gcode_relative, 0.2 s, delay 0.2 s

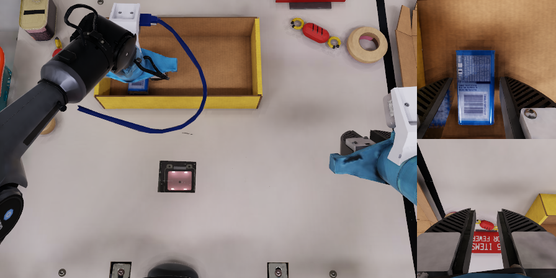R 275 -266 289, 54 4 -84, -7 100 0, 26. L 443 115 167, 28 0 -96, -2 -100 -1, 49. Camera 122 -29 834, 27 1 -96, 0 -100 -1

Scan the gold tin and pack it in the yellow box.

T1 G91 G1 X0.0 Y0.0 Z0.0 A0.0 B0.0 C0.0 S26.3
T2 G91 G1 X1.7 Y5.0 Z42.6 A-0.7 B-1.6 C0.1 S50.0
